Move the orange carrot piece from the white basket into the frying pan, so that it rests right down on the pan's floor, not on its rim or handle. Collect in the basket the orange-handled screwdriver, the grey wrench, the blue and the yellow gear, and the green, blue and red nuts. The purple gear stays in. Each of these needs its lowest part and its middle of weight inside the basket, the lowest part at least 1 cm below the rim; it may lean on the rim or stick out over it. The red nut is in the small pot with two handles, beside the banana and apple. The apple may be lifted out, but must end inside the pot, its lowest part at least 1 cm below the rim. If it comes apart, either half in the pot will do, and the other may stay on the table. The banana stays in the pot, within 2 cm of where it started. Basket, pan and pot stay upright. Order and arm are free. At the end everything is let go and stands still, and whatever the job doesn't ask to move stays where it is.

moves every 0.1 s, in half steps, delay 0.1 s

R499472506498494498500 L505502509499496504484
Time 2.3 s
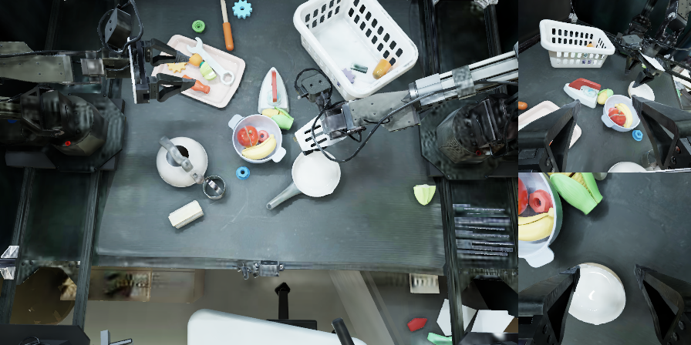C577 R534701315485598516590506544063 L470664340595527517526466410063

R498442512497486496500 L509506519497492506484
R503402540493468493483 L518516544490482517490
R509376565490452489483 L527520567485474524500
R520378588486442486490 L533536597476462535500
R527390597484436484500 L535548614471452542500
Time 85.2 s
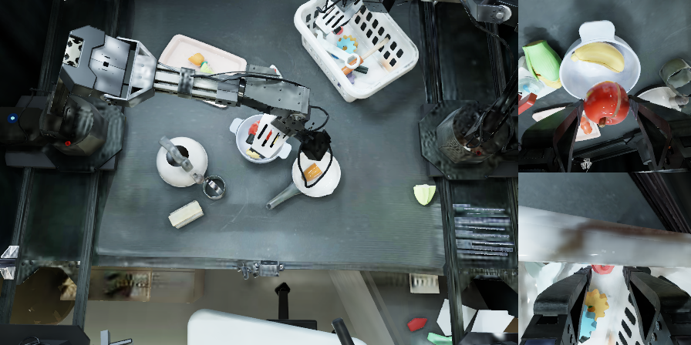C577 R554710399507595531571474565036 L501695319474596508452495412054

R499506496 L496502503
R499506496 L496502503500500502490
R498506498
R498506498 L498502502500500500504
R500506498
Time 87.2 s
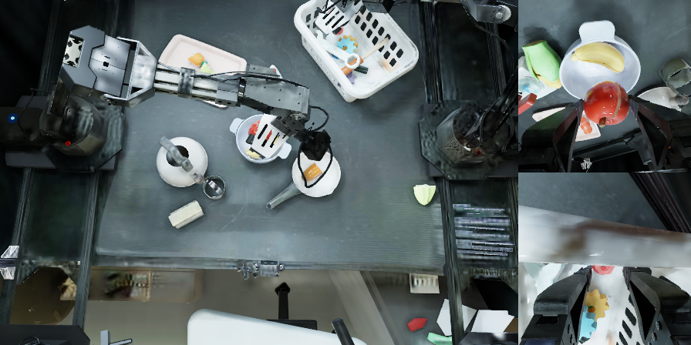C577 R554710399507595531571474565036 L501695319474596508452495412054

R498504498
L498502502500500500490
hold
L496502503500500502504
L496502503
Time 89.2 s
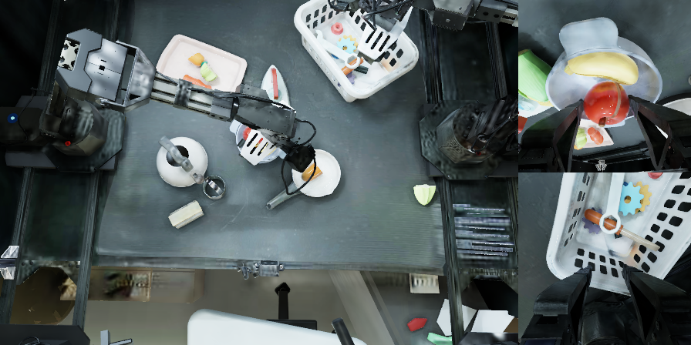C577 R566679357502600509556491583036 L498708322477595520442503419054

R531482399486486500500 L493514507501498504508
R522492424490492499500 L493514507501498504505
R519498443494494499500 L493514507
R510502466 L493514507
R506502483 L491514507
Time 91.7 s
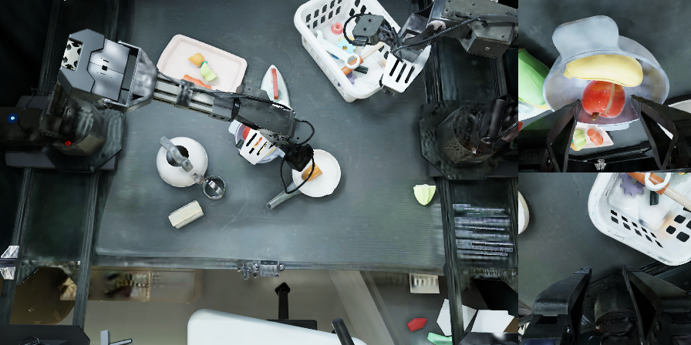C577 R572675338501600501549498587036 L497710323475595520443503418061

L513438488
L516422482499504494500
L493394491496492486500
L468378502495480478500
L427376516492464469500
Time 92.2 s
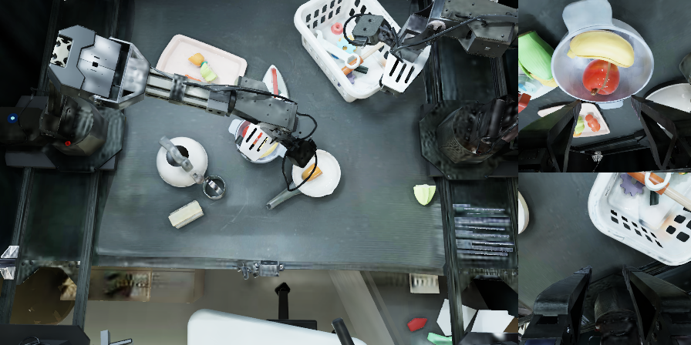C577 R572675338501600501549498587036 L495698322476595519446503416061

L399386528489452465500
L385408531487448465500
L381428530488450467500
L392454524489462475500
L406468521489472481500
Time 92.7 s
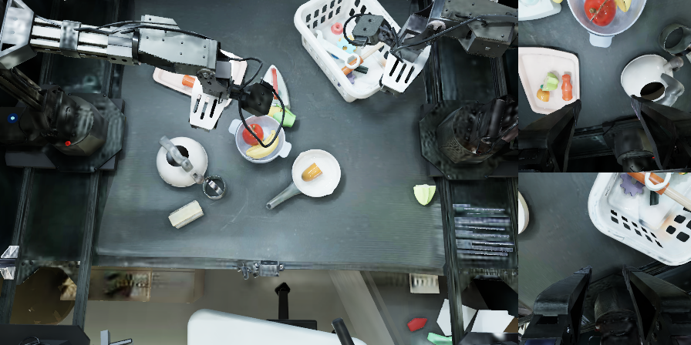C577 R572675338501600501549498587036 L473678328494600506480505402061

L429484515492482489500
L447492511495488493500
L473498506497494496500
L490500501
hold
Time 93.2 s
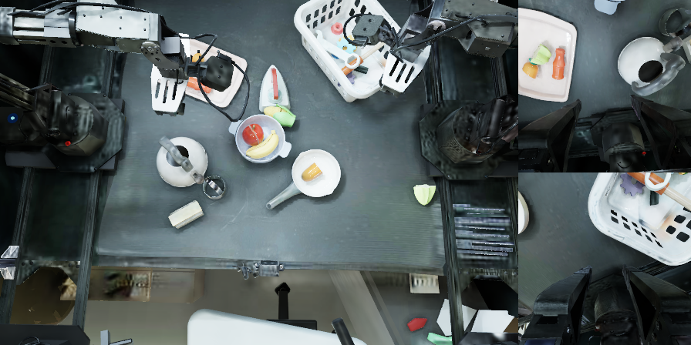C577 R572675338501600501549498587036 L459675331500600501492501400061

hold
hold
hold
hold
hold
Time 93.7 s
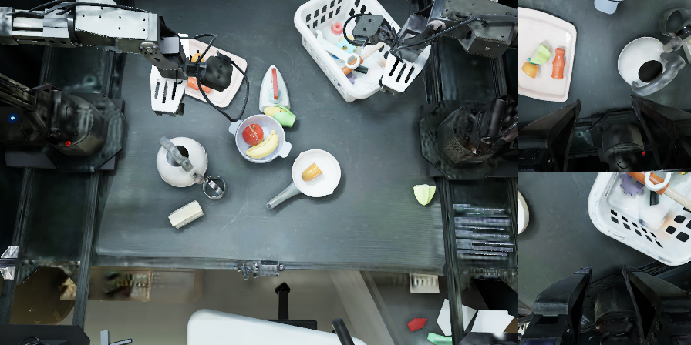C577 R572675338501600501549498587036 L459675331501600501492501400061

hold
hold
hold
hold
hold
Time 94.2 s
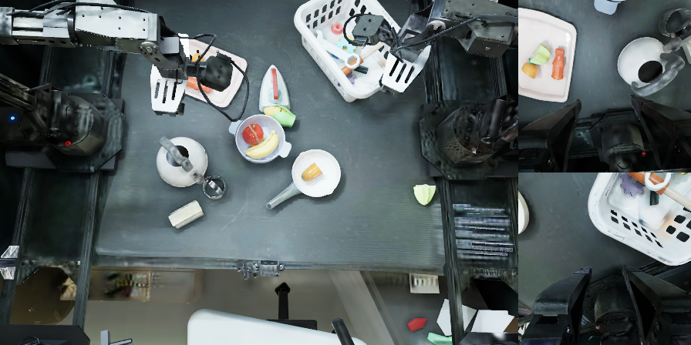C577 R572675338501600501549498587036 L459675331501600501492501400061

hold
hold
hold
hold
hold
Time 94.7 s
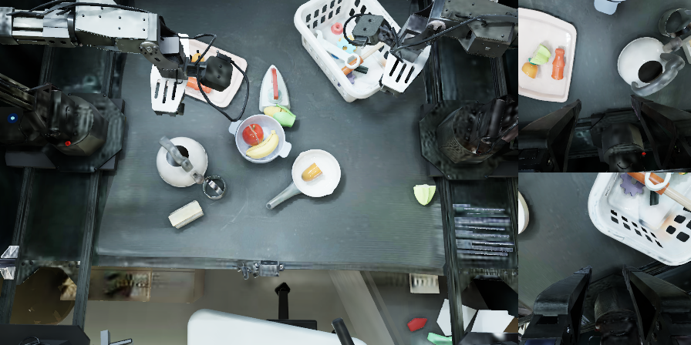C577 R572675338501600501549498587036 L459675331501600501492501400061

done
